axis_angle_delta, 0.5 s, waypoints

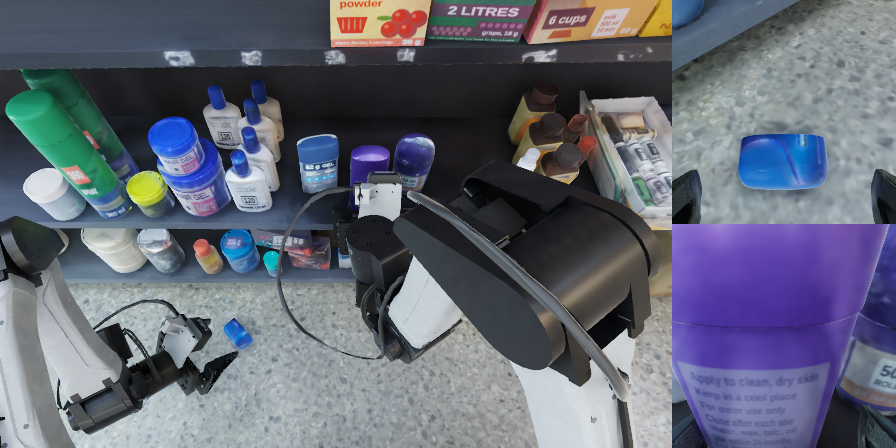R 431 -53 30, 97 -2 -23, -1 -100 4, 71. L 277 220 -202, 60 -63 -49, -71 -70 2, 83. Camera 54 4 554, 53 0 -85, 0 -100 0

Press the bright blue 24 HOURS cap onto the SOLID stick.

right position: -3.6 0.4 2.2; rotation: 0.47 -0.85 0.22 2.9; gripper: 7.1
left position: 1.5 -1.4 -2.9; rotation: -0.47 0.81 -0.34 0.5; gripper: 8.3
